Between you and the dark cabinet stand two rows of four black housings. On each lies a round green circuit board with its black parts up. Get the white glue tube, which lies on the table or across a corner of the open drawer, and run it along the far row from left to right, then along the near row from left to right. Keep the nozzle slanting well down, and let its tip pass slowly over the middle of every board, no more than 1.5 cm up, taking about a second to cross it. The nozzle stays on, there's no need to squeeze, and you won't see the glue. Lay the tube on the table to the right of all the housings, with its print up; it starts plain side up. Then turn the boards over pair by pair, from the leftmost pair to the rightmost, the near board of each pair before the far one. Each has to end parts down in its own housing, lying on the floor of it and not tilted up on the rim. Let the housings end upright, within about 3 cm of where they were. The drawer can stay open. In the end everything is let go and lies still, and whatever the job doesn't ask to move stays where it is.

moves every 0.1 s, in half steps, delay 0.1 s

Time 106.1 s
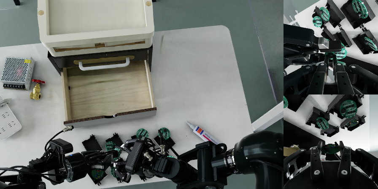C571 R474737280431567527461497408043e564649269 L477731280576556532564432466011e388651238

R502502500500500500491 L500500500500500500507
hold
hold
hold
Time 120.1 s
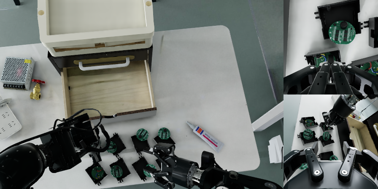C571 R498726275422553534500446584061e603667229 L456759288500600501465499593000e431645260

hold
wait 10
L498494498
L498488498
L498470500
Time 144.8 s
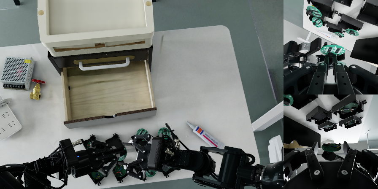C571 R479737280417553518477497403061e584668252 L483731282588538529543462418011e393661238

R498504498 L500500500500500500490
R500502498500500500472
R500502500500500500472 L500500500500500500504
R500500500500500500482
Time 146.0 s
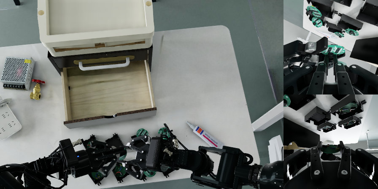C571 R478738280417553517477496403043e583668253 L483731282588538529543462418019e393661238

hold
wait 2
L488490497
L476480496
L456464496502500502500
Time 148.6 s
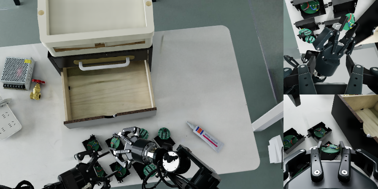C571 R470750292426560532536495593043e562695229 L475726273572553544539521410061e385646235

R498528506486512505490
R498522504496504502490
R496516500
R494506501
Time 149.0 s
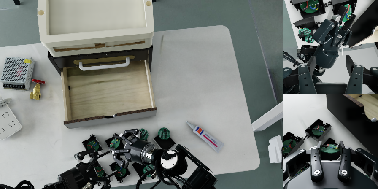C571 R470755292427560532541501591043e561695230 L475726273573553544539521410061e386646236

R496502502e509492517
R496496502e511492517
R503498506 Le505494508
R502498504 Le505494508
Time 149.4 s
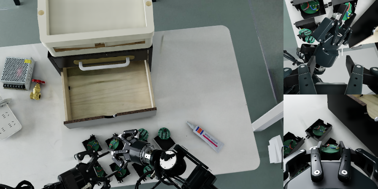C571 R470756292427560532541501591043e561694231 L475726273572553544539521410061e386645237

hold
hold
hold
hold
R498498500
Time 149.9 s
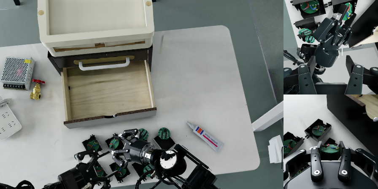C571 R470756292427560532541501591043e561694232 L475726273572553544539521410061e386645237

hold
R498500498
Re507494511
Re507494511
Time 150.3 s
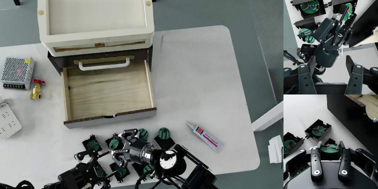C571 R469756292427560532541502591043e562694232 L475726273572553544539521410061e386645238

R504500504502500500514
R502500504500500500509
R500502498498500500506
hold
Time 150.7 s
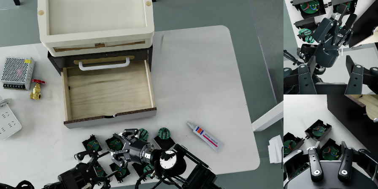C571 R470756292427560532541501591052e562694233 L475726273572553544539521410061e386645238

hold
hold
hold
hold
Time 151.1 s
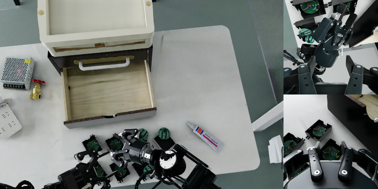C571 R469755292427560532541501591052e563693233 L475726273572553544539521410061e386645238

R504488498
R508478497
R523474486503492492500e539482515
R536474477503482482500e552472528
R559478467507462468489
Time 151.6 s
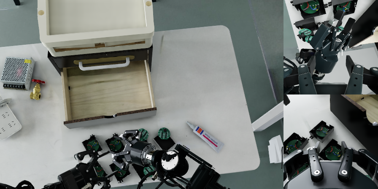C571 R473751289428564527535499594052e569689237 L475726273572553544539521410061e386645238

R574484454509446459489
R595488444510428453483
R603484438508416452488
R602484450505418460484e518370596
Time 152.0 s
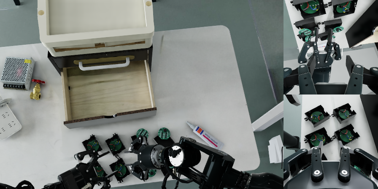C571 R489749273445584497483493598033e576674250 L475726273572553544539521410061e386645238

R592484455501422468490e485342603
R572490480502442476494
R544496500505460486500
R516504495500480494500
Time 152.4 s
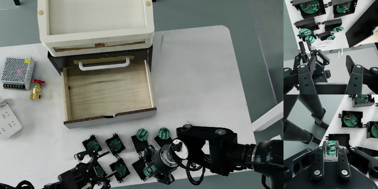C571 R504749265466591476442500582023e575654264 L475726273572553544539521410061e386645238

R504506498500492498500e477476516
R498504500e485484509
R498500504
R496498502
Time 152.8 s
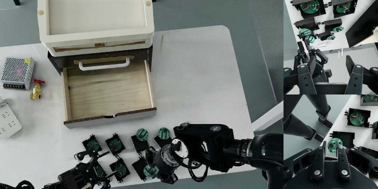C571 R505749265468591475440501580023e572649266 L475726273572553544539521410061e386645238

hold
hold
hold
hold
hold
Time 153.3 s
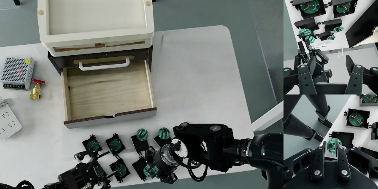C571 R504749265468591475439500580023e571650267 L475726273572553544539521410061e386645238

hold
R500504500
R498508500
R498520498
R497528494e473496510
R497530492e469492511
R494522500
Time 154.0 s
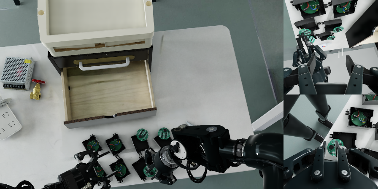C571 R504754264468591475440501580023e569650267 L475726273572553544539521410061e387645238

R496514500
R500510496 Le507494511
R500504498e485488507 Le507494511
Re485488507
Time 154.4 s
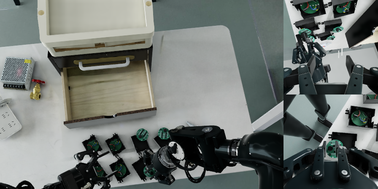C571 R503756264467591475440500580023e566650268 L475726273573553544539521410061e387644238

R502502500500498498483
R500502500500500500483
R502502500500502500490
Re490490503
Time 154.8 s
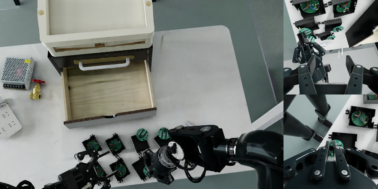C571 R503756264468591475439500579011e564649269 L475726273572553544539521410061e387644239

R502500500e485484507
R502498500
R502484500
R500472500500502500490
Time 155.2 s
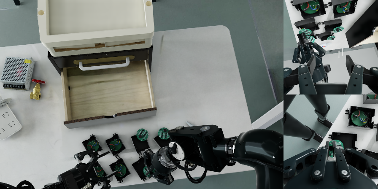C571 R503755263468591475439501579011e564647269 L475726273572553544539521410061e387644239

R495466512496522502490
R490468519492540503490e512472501
R485468531484566505490e529482494 L502500502
R481464539477584506490 Le509494511
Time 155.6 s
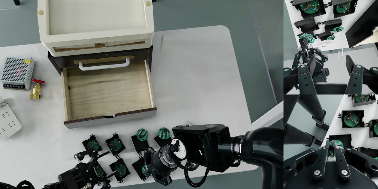C571 R500748266459589478463506593011e569644268 L475726273572553544539521410061e388644239

R478462542467596511490 L510504505494498501500e515496517
R481464541459600515490 L517510507490496503500
R482466545452598518490 L535512513482494502500
R483466541448594520490 L547516516476490504500
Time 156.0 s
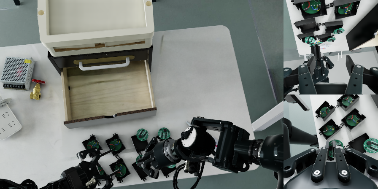C571 R493739274438578490527534590011e579647264 L478728274570558542542514410061e391644243

R487472539448584518490 L553514518476490504500
R487476531450574520490 L551516516478492504500
R492486523463552515490 L537510513484494505500
R499494516473534508490 L527506508490496503500
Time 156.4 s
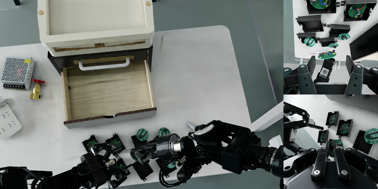C571 R489732281424565501557565550011e585652259 L486731278564567537549501413061e398645248

R501500510486518503490 L514502505
R504506504496506500490 L506500502
R504508502
R504506502
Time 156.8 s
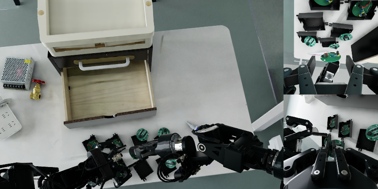C571 R489731282423564502558569543011e586654258 L488732278564568536549500413061e400646250

R504506502
R504506500
R502502502
hold
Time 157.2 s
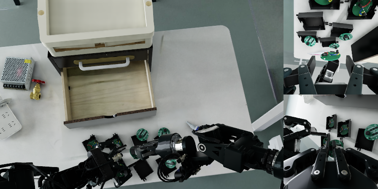C571 R489732282423564502559569542011e586654258 L488732278564568536549500413061e400646250

hold
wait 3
L504506502
L510512505
L517524507
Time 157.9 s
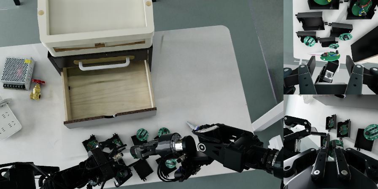C571 R489732282424564502559569542011e586653258 L489733279564568536549500413061e401647250

L525532510
L521524508
L516514503
L508506501
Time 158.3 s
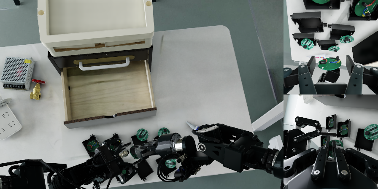C571 R489732282424564502559569542011e586653258 L492737281563568536549500413061e405650252

L504502498
L502500498498500498472
L500500498498500498473
L500500498500498500482
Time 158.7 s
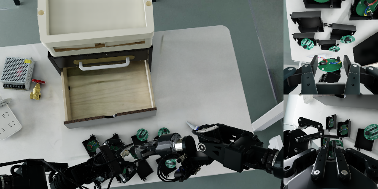C571 R489732282424564502559569542011e586653258 L493737281564568535549499413043e405651252

L500500498500498500492
L500500498500500500492
L500500500500500500492
hold
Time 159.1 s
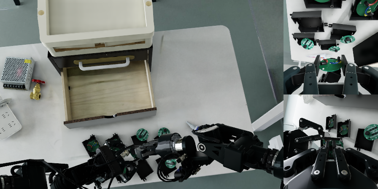C571 R489732282424564502559569542011e586653258 L493737281564568536550500413043e405651252

hold
R500500500500500500514
R500500500500500500507
hold
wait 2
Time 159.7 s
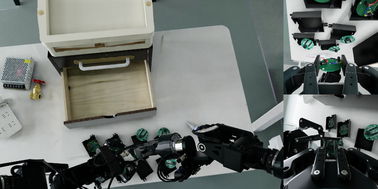C571 R489732282424564502559569542017e586653258 L493737281564568536550500413043e405651252

hold
R510488503
R522478506
R541462513502502498500
R553452518
R548476526515496485500 L502502496491492493490
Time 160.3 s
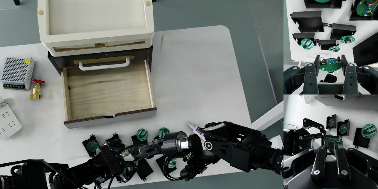C571 R496726283424565502560568542017e589649257 L493737281564568536550500413043e405652251

R538508529528492474500 L502504494481482488490
R527540532540482457500 L503510492464464477490
R527562538549476442500 L507514489449450468490
R513558535545472444505 L509518485435438462490
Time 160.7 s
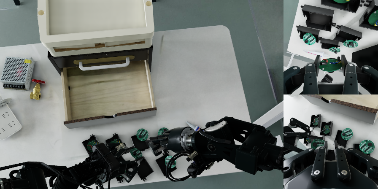C571 R505734291447583516571533563017e587644259 L494739279566567535566471431043e403657248

R506552525534472449505 L511516483427430458490
R501534518523480466500 L511516483423428458490
R495520510512488479500 L511518483421428457490
R498510504505494490500e471486514 L513516485421430457490
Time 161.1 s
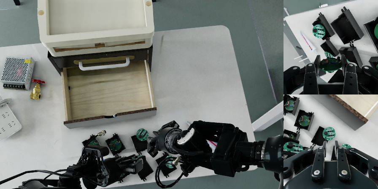C571 R507742295468591526566502575022e577644265 L497742276568565533569428499043e400668239

R496502500e481482510 L513516485421430457490
R496496504 L513516487421430459490
R496496502 L511516487419432461490
L511516489417434461490
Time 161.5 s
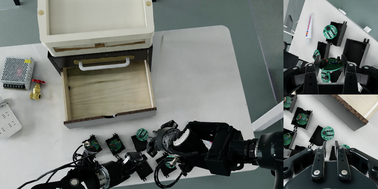C571 R506742295469591526565501576022e574643267 L499745273571563531529433569043e401679229

L511516491417432461490
L509518491423438465490
Re492488505 L509520489428444468490
Re490486505 L506524495448458478490
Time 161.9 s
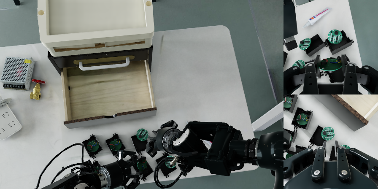C571 R506742295469591525565501576022e574643267 L501748272574561528478482596043e404687220

L506530495463472485490
L502528496481486492490e512508499
L500528498494494498490e507502507
L500518500
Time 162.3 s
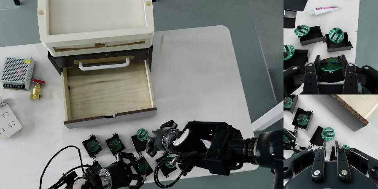C571 R506742295468591526565501576022e573641267 L501754271575560528465499594043e407690217

L500512500
L502504502
hold
hold
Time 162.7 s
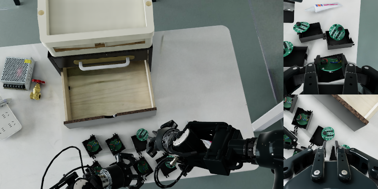C571 R506742295469591526565501576022e573641267 L501755271575560528465499594043e408690217

hold
L502500500500502500514
L502500500500502500511
L502500500500500500507
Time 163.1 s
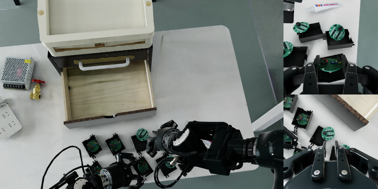C571 R506742295469591526565501576022e573641267 L501755271575560528465499594052e408690218

hold
hold
hold
L500500498
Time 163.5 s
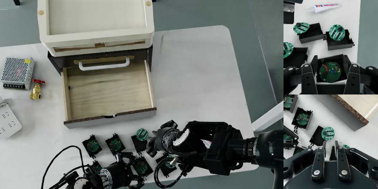C571 R506742295469591526565501576022e573641267 L501755271575560528465499594052e408690218

L498498498
L494488498
L490480497
R486510499 L478462500
R472520498 L466452503
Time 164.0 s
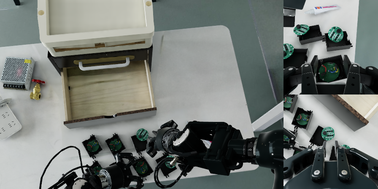C571 R505742295468591526565501576022e571642268 L500750270575560528466500594052e404688217

R464534495 L441438507
R460540495 L425430510
R476530494 L410422515
R490518497 L406418514
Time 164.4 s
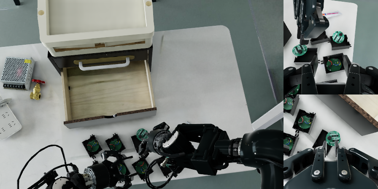C571 R499748294468591526565501576022e566646269 L487737271575560527466501594052e394681215

R500508502 L423434514
L441452511
Re494492503 L467472507e474462504
Re492492503 L483488507e485474509
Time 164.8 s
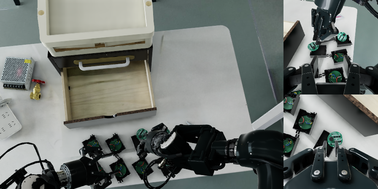C571 R499750294468591525565501576022e565648269 L476726273575560528465500594052e385672213

L494496503
L496498502
hold
hold
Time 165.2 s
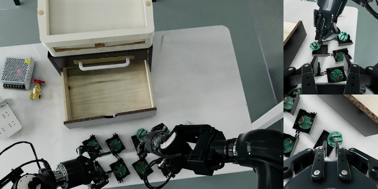C571 R499749295468591526565501576022e564647269 L475726273575560528465500594052e383669213

hold
hold
hold
R498504502 L500500502508506503500
R494508503 L500500502517514507500
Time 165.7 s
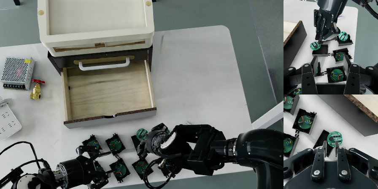C571 R499750295468591526565501576022e563647269 L475726273575560528467497594052e383669214

R487518509 L500500500537530517507
R481526512 L500500500554542523507
R481528512 L500500498570554530508
R483528511 L498500500579562537500
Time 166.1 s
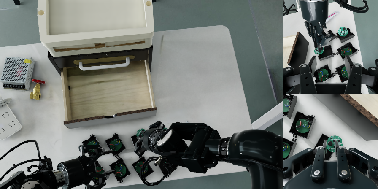C571 R495753298468591526565501576022e560650269 L475726273573561530498458591059e382665216

R490520505 L500498500581566539500e492466527
R494510500 L500498500581568539500e494466528
R498504498 L500500498581570541500
L498500500579568541500
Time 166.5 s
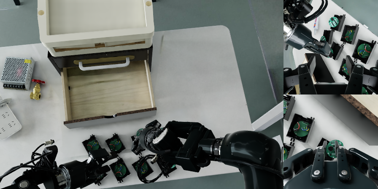C571 R494756299468591526565501576022e557652269 L475726273570564532552424539061e381660221

R500504498500500500484 L500498500577568541500
R500504498500500500484 L500498500577568541500
R500502498500500500491 L500498500577570542500
L500500500575570544500
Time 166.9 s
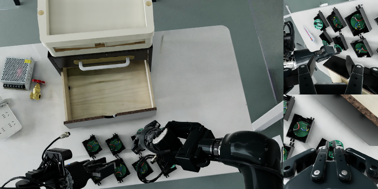C571 R494756299468591526565501576011e557652269 L475726273567566534574444464061e381656225

R500500498e508510497 L500498502569568540500
R500498498e510508497 L502498500565564538500
R502484496 L500500502550548530500
R504470500 L504500500534534521500
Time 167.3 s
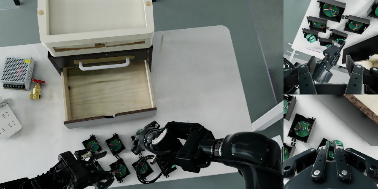C571 R494755298468591525565501576011e560652269 L474726273564568536556490418061e382652229

R497456494493508515490 L515504507517518511500
R493450485486514529490 L525508508506506504500
R495440469472522546490 L539512517
R494432453461528559490 L549518520
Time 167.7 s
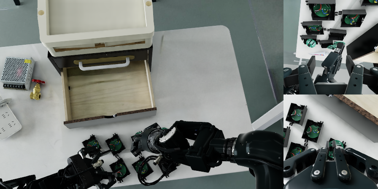C571 R490745292452586517568524569011e569650267 L478728275563568536550500413061e385653233

R502434456455528556490 L550516520
R503442460454524548490 L547514518
R504460476469516532490 L533508515
R507478487482510519490 L523504510
